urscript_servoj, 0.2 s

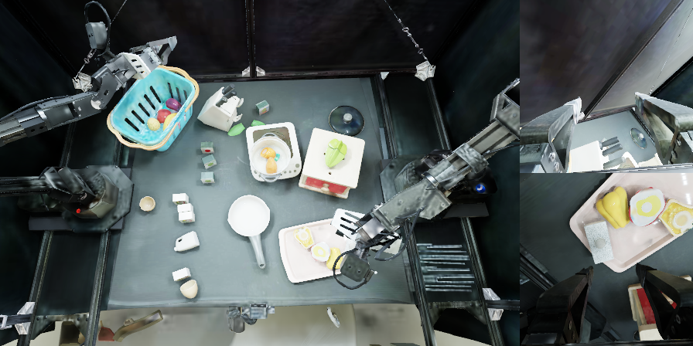R joints 33 -11 38 0 61 -28, -146 -246 100, -1 1 -100, 48 88 0, 51. L joints 42 -30 51 -33 -22 -6, 292 203 314, 79 -61 -5, -46 -65 60, 68. Camera -267 -13 872, 36 0 -93, -3 -100 -1
servoj([0.5825, -0.2003, 0.6692, 0.0042, 1.0678, -0.4807]) # right
rq_move(64) # right
servoj([0.7334, -0.5318, 0.8896, -0.5676, -0.3880, -0.1092]) # left
rq_move(0) # left

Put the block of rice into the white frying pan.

servoj([0.6557, -0.1935, 0.6959, 0.0082, 1.0426, -0.5475]) # right
rq_move(61) # right
